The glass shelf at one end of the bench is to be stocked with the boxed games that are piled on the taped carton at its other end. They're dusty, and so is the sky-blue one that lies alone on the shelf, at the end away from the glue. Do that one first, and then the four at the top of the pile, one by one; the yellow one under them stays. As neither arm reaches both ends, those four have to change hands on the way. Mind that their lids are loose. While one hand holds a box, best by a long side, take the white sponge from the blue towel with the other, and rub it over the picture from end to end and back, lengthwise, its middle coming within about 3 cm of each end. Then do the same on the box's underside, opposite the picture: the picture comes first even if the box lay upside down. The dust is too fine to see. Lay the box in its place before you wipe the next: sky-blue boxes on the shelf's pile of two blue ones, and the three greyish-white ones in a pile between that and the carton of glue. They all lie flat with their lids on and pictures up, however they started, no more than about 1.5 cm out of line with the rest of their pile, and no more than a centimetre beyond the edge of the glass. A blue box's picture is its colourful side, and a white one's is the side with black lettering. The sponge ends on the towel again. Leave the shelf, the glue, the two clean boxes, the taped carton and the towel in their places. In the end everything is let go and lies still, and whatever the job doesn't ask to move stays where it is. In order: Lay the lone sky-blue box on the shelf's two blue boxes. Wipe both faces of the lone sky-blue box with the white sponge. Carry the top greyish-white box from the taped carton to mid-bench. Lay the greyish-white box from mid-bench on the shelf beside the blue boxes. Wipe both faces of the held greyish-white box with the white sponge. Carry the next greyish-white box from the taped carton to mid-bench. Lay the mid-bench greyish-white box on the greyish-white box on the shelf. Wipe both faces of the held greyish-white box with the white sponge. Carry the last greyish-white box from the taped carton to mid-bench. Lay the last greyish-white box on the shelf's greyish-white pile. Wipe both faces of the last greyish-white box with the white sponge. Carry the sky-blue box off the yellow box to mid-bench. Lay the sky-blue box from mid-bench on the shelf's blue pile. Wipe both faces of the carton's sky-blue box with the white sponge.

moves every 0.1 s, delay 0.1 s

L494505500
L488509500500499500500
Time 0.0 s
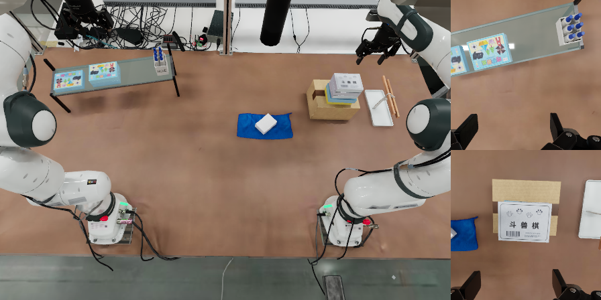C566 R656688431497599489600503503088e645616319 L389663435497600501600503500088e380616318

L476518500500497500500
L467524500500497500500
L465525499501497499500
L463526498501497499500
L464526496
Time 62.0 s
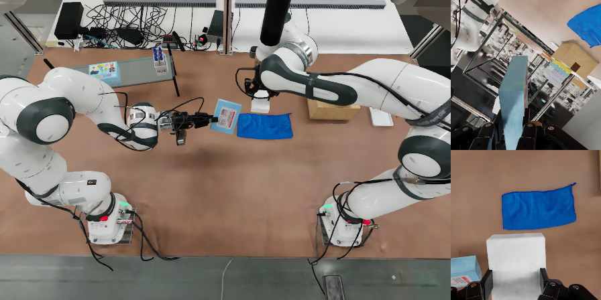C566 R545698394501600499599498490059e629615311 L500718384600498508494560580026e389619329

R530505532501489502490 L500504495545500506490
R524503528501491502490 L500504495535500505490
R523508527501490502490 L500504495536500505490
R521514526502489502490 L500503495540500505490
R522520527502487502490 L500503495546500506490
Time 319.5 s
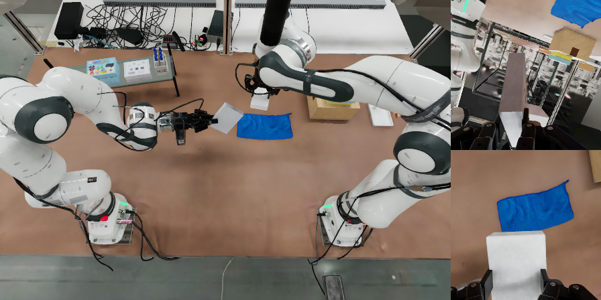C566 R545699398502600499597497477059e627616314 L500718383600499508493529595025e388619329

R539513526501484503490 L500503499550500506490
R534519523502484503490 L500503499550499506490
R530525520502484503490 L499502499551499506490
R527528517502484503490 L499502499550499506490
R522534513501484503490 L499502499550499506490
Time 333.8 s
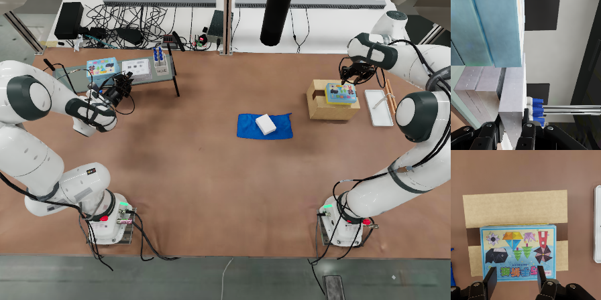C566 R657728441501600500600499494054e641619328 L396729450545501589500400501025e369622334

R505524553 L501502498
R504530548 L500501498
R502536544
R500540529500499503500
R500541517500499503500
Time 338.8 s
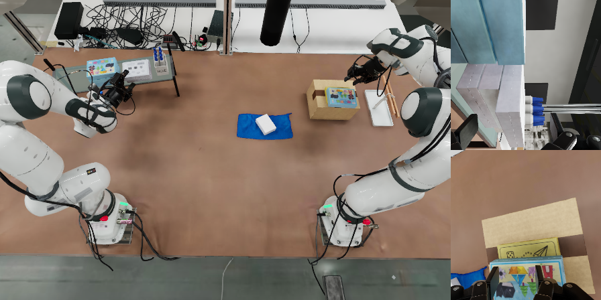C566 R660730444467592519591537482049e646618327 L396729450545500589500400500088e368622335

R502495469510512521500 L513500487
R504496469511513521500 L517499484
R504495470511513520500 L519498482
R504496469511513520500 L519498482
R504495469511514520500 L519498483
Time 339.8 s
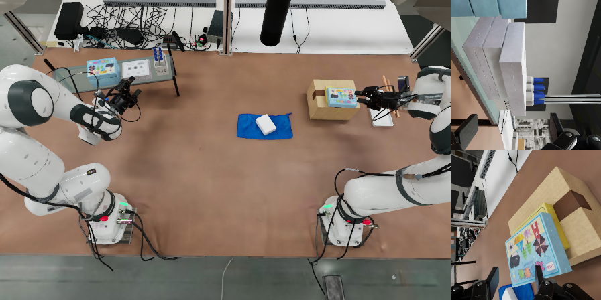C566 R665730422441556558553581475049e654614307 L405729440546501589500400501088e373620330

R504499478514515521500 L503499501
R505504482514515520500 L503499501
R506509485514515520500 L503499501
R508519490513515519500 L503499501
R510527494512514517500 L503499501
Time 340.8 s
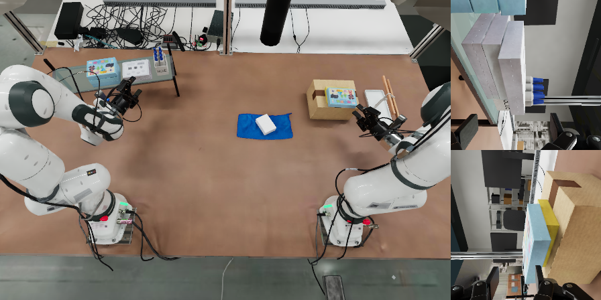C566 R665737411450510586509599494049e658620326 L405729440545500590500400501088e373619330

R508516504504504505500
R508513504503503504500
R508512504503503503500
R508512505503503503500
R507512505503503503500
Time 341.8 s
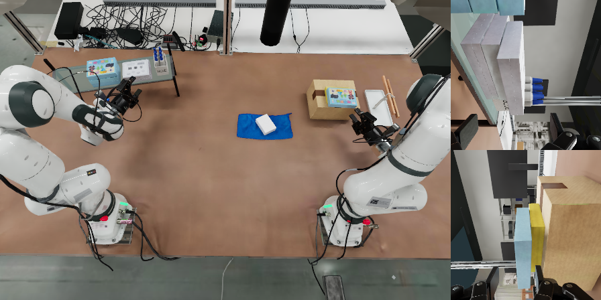C566 R665743411456501590500600499049e661628342 L405729440544500590500400500088e374619330

R507502505
R506503504
R506503504
R505503503
R505503503
R504503502
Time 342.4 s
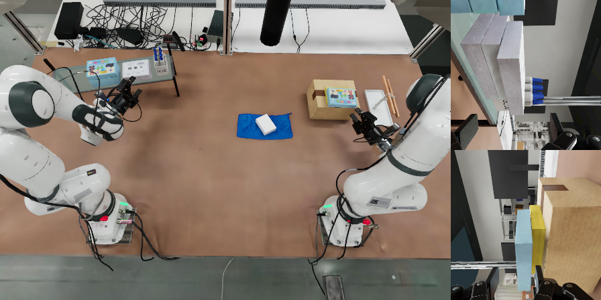C566 R666743412456500590500600500049e661629342 L405729440544500590500400500088e374619330

R504503502
R504503502
R504503502
R504503502
R503503502
R502503501
R501502501
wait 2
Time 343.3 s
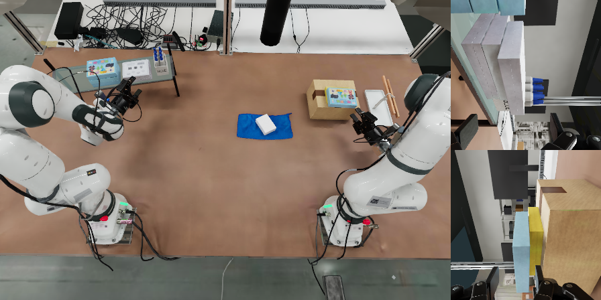C566 R667744412456500590500600500049e661630344 L405729440544500590500400501088e374619330

hold
hold
R498499504 L500500501500500500460
R495499507 L500500501500500500460
R490500516 L500500502500500500460
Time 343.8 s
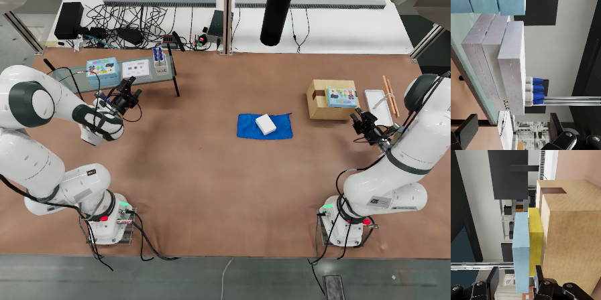C566 R667744413456500590500600500049e661630344 L405729440544500590500400501080e374619330

R487501521 L500500503500500500460
R487502519 L500500504500500500460
R487503518 L499500505500500500460
R489504516 L500500505500500500464
R491504514 L500500506500500500480
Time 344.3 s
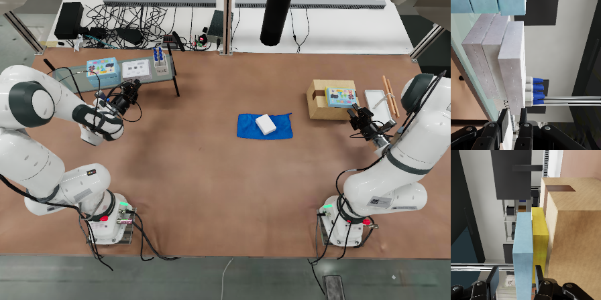C566 R664744419457498590500600502049e659630345 L405729440544501590500400501014e374619330

R491503513497499501500 L500500506500500500491
R493503510497499501500 L500501506
R493503510497499501500 L500501507
R494503510497499501500 L500501507
R494504509497499501500 L500502508
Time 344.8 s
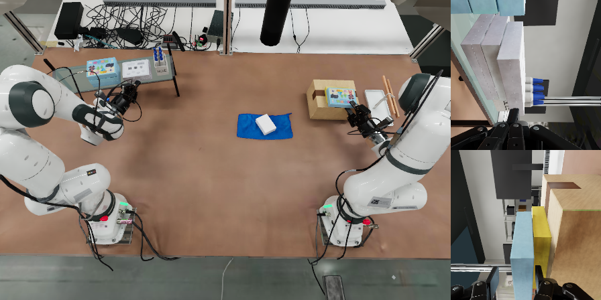C566 R662744423457498590500600503049e658631346 L405729441544501590500400501000e374619330

R495504507497499501500 L500502508
R496504504497499500500 L500503509
R497504503497499500500 L500503509
R497504502497499500500 L500503509
R497504502497499500500 L500504508
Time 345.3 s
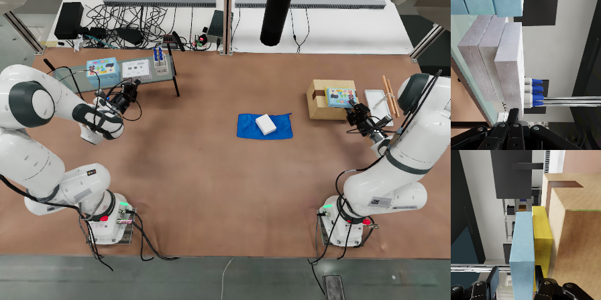C566 R661743424456498590500600503049e658631346 L405728441544501590500400500000e374619330

R497504502497499500500 L500504507
R497504502497499500500 L500505506
R497504502497499500500 L500505506
R497504502497499500500 L500505506
R497503502 L500505506
R499501501 L500505506
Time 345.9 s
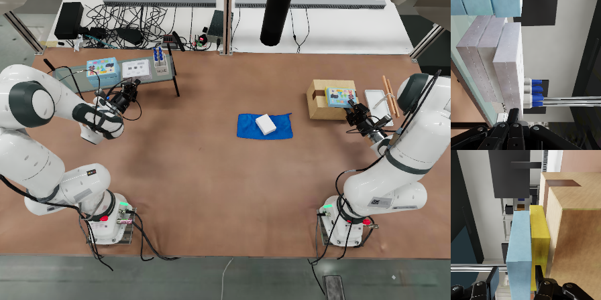C566 R661744424456499590500600501049e657631347 L405728442544501590500400500000e374619330

L500505506
R502498499 L500505505
R503498499 L500505504
R503498499 L500504502
R503498499 L500503501
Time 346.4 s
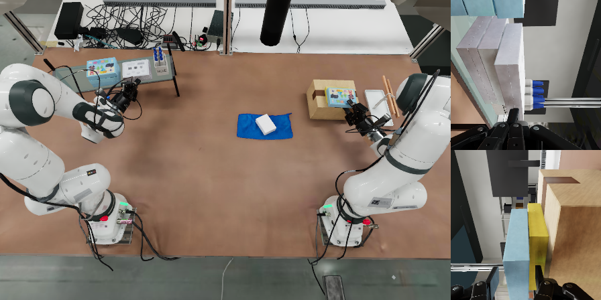C566 R660745425455500589500600500049e657631347 L405729443544501590500400501000e373620331

R503498499
R503498499
R502498499
R501498499
R500498499
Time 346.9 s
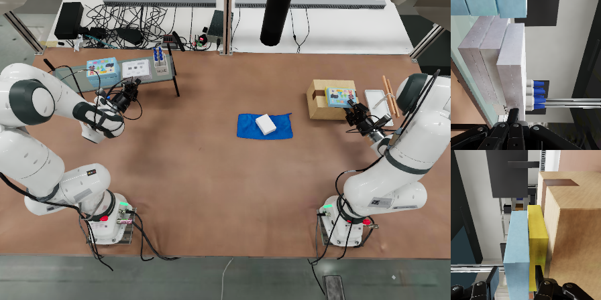C566 R661745425456500590500600500049e657631347 L405729443544501590500400501000e373620332

R499498499
R499498499
R499498499500500501460 L499500502
R499498499500500501460 L499499503
R499498499500500500460 L498499508
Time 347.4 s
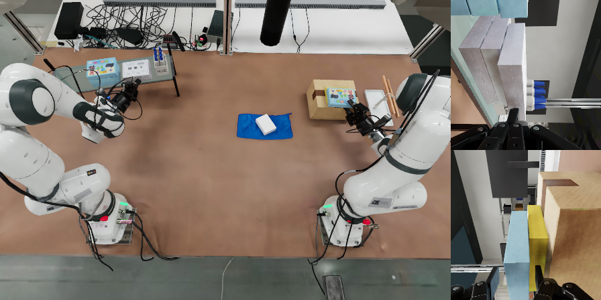C566 R661745425456500590500600500041e656631347 L405730444544501590500400501000e373620332

R499498499500500500467 L497499511
R499498499500500500473 L496500514
R499498499500500500473 L496501515
R499498499500500500473 L496501513
R499498499 L497501511
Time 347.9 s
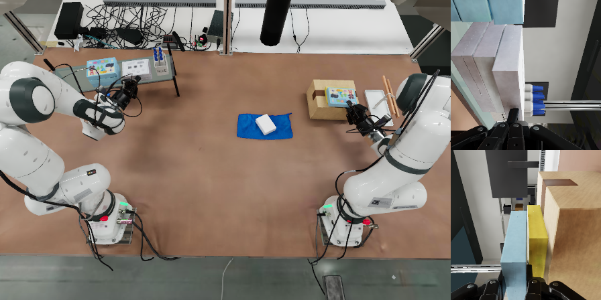C566 R661745425456500590500600500027e656631347 L405729448544500590500400500000e372621333

R499498499 L497501510
R499498499 L497501509
R499498499 L498501507
R499498499 L498501506
R499498499 L499501505
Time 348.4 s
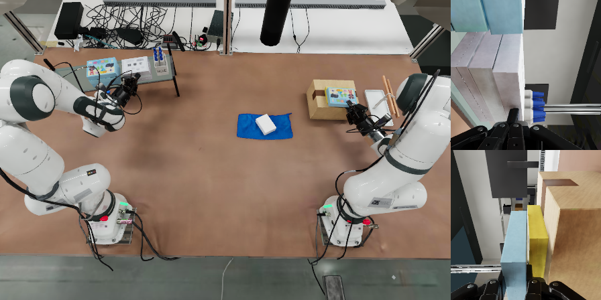C566 R661745425456500590500600499027e656630346 L404729451543500590500400500000e371622335

L499501503
hold
hold
hold
hold
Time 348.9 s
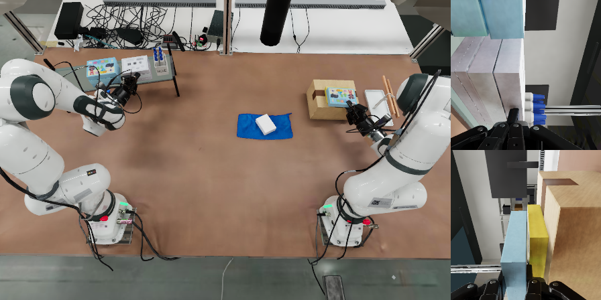C566 R660745425456501590500600499027e656630346 L403729452543500590500400500000e371622336

hold
hold
hold
hold
hold
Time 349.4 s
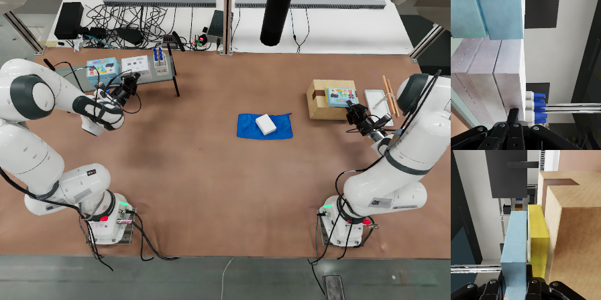C566 R660744425456500590500600499027e656630346 L403729452544501590501400500000e370622336

hold
hold
hold
R500495499 L501496495
R500490498 L503493489
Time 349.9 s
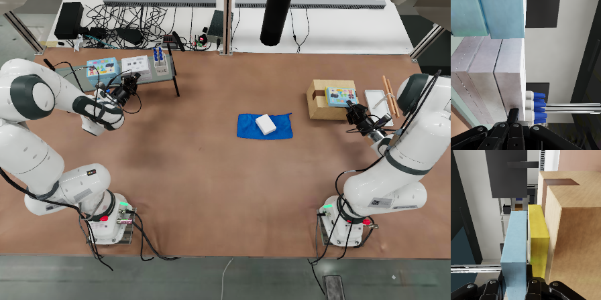C566 R660744425456500590500600499027e656629345 L403729452544501590500400501000e371622336

R495478497501499500490 L511487478500502500500
R489469496500497500490 L519482467501504501500
R490472496 L518480467501504501500
R478474496499495500490 L527479468501508501500
R468479496500493500490 L535479471502511500500
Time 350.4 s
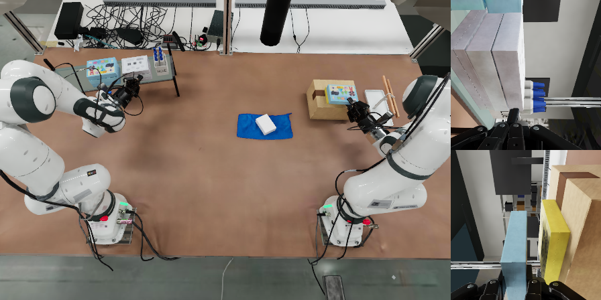C566 R658737424453499589500600501027e655625339 L408728448548501588500400502000e373621333

R462484496499492500490 L538482475502512500500
R456490497499491500490 L541486478501513500500
R453494498499490499490 L543488480501514500500
R450496499499488499490 L544489482501515500500
R461499499499491499490 L533489487502511500500
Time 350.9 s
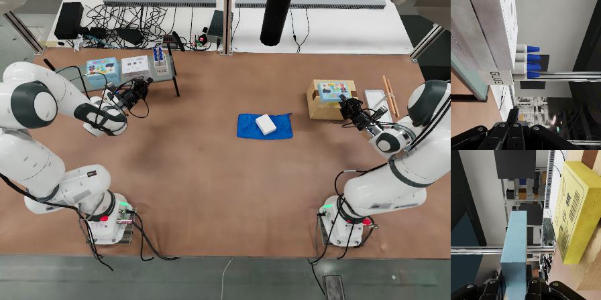C566 R644731423445498583499600501027e653621331 L423725441562501579500400502000e376619330

R462499499499490499490 L532489488502511500500
R460499498499490499490 L533491488502512500500
R455499498499489499490 L538492486501514500500
R463499499499491499490 L531493489501511499500
R461499498499490499490 L532494489501512499500
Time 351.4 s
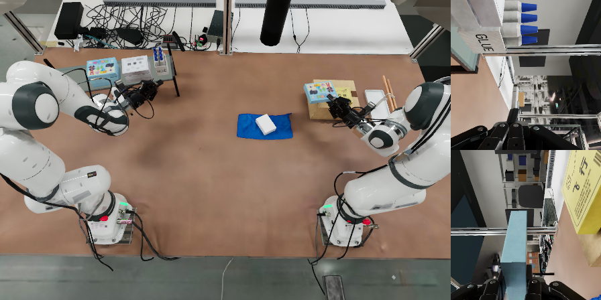C566 R628730423435498576499600501027e650620330 L436723436574501567501400501000e377619330

R460498497499489499490 L533496488501513499500
R455498497499488499490 L536497486501514499500
R463498498498490499490 L529497490501511499500
R461498498498489499490 L530497488500512498500
R460498498499488499490 L531497486500513498500
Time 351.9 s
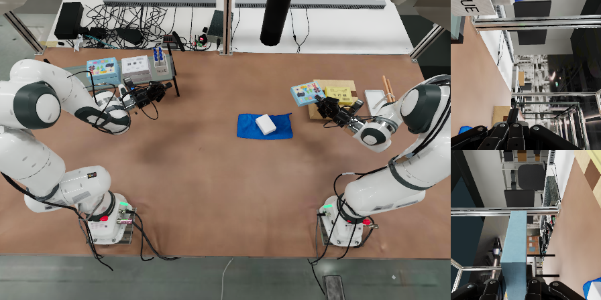C566 R613729420426498567499600501027e647620330 L447722432584502555502400501000e378620331

R455497497499487499490 L533497484500514498500
R463499499499489498490 L527496488501511498500
R461500498499488498490 L527496486501512498500
R459499497499487498490 L528495484501513498500
R454498495499486499490 L530495481501515497500
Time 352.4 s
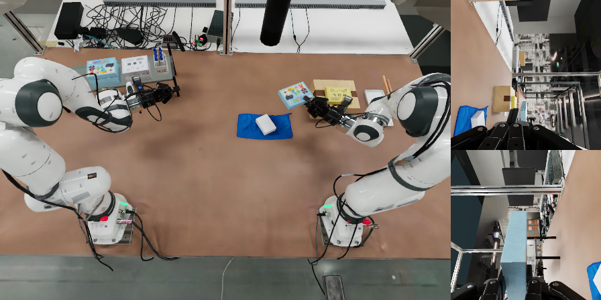C566 R599728418418498557499600501027e644619329 L456723426591503540503400501000e378621334

R462499497499488499490 L525494485501512497500
R461500496499488499490 L524494485500512497500
R459501495498487498490 L525494483500513497500
R455501493498485498490 L527493480500515496500
R462502495498487498490 L522493484500512496500
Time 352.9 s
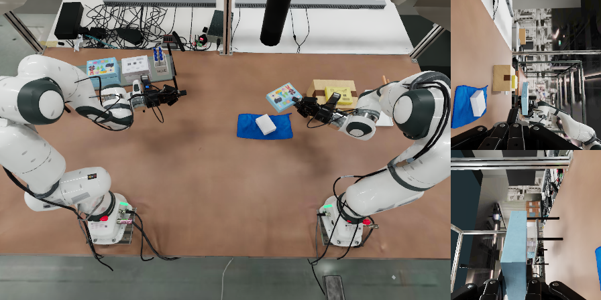C566 R582726413409498542499600501027e641619330 L466722419597504522503400501000e378622337

R460502494499487499490 L522493483500512496500
R459502493499486499490 L521493481500513496500
R454503491499484499490 L523493478500515496500
R462505494498487499490 L519493483500512497500
R460507494498486499490 L519492483500513497500
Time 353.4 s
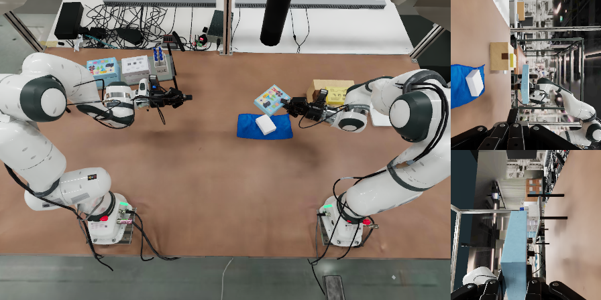C566 R570723409404498529498600502027e638619330 L472722413600503508503400500000e378624340

R458509492498485498490 L519492481500514496500
R453509490498482498490 L520491478500516496500
R462510494498486499490 L516492483500512496500
R460510493498485499490 L516492482499513496500
R459510491498484499490 L516491480499514496500
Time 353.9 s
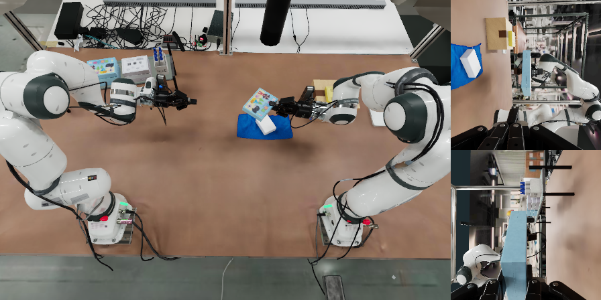C566 R556721404401499512499600501027e635620331 L477722407600504492504400500000e379626343

R455509488498482499490 L517491477499516496500
R450507487498480499490 L516490477499517496500
R448506485498478500490 L516490477499518496500
R452506487498479500490 L514490480499516496500
R453506487498479500490 L512491484499513495500
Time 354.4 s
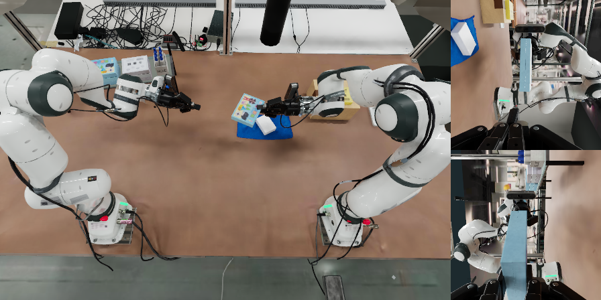C566 R541720397400501491500600502027e630623334 L481721399596504472504400499000e379628347

R455507488498479501490 L509491487499511495500
R459507489497480501490 L507491489499508495500
R463507491497482501490 L505491492499506496500
R467508493497484501490 L504490494499504496500
R472508495497486501490 L504490495499503496500
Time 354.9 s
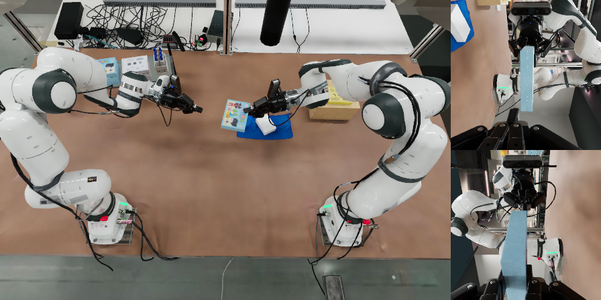C566 R527718391406501467501600502027e624627340 L483722395593504462504400499000e380630350

R476508496497488501490 L504490495499502496500
R480508497497490501490 L503490495499502496500
R483509498497491500490 L503490495499502496500
R484509498497492500490 L503490495499502496500
R485508498497492501490 L503490495499502496500
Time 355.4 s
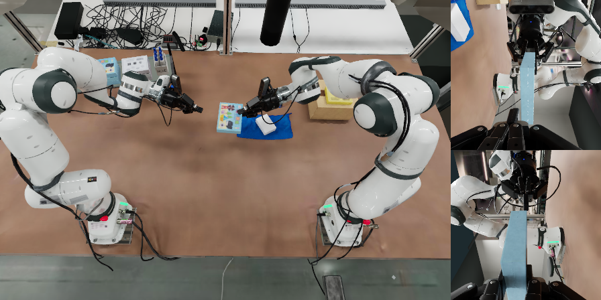C566 R521718389409501458501600502027e621630343 L483721395592504462504400499000e380631350

R484508498497492501490 L503490495499502496500
R485508498497492501490 L503492497499501497500
R488509499497494501490 L501495499
R490510500497495501490 L500497500
R492510501497497501490 L499498501
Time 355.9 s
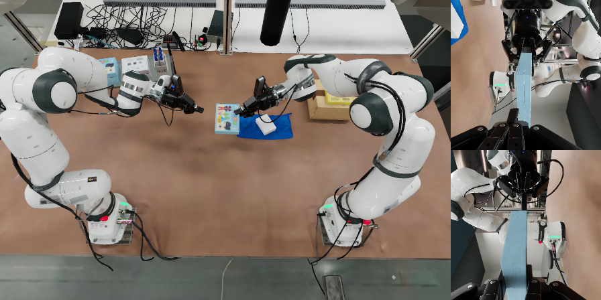C566 R519717388412501453500600502026e619631344 L484720394592502460501400499000e380631350

R494510501497497500490 L499498501
R494509500497497500490 L499498501
R494509500497497500490 L499498501
R494509501497497501490 L499498502
R494509501497497501490 L499498502
R494509501497497501490 L499498502
R494509501497497501490 L499498501
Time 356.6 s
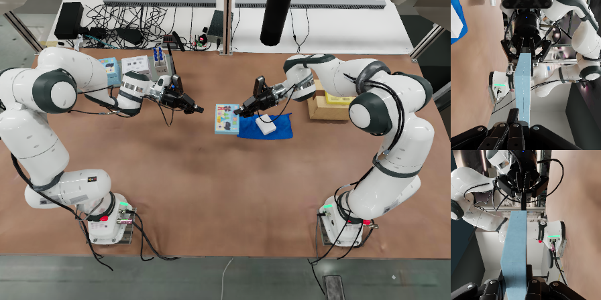C566 R518717388412501453500600502026e619632345 L484719394592501460501400500000e380631350

R494510500497497501490 L499498501
R494510501497498500490
R496509501
R498506501
R499503500
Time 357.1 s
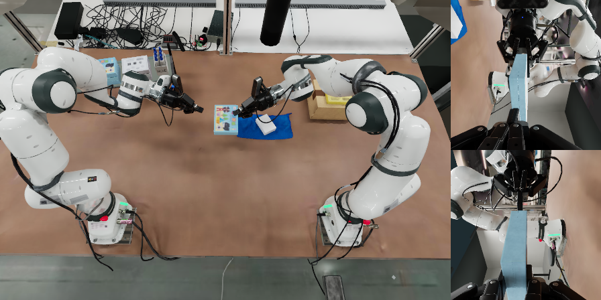C566 R517719388413500451500600501026e618634347 L484719394592501461501400500000e379631350

R499502500
R499502500
R499502500
R499503499
R499503499
R500503499
R500503500
R500503500
R500503500
R500503500 L503500499500500500540
R500503500 L505500498500500500540
R500502500 L510500495500500500540
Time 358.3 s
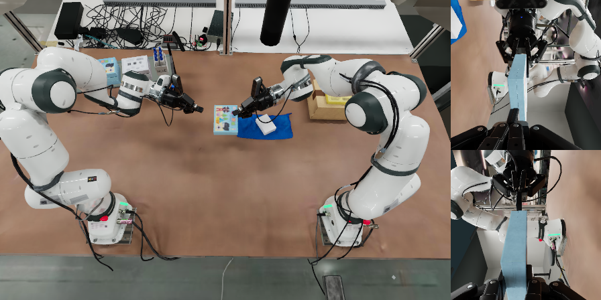C566 R517719388413500451500600500026e618634347 L484719394592500460500400500006e379631350

L515501493500500500540
L520502491500500500540
L524503491500500501529
L528505490500499501517
L529506491
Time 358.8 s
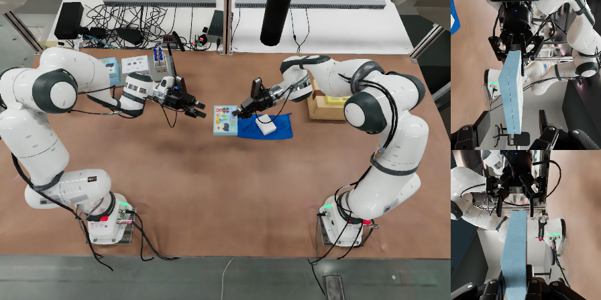C566 R517720388413500451500600499026e618634347 L489718391591498458499400501065e380631351

L525506493
L521507494
L518507496502498502500
L516506497502498502500
L515506497502498502500
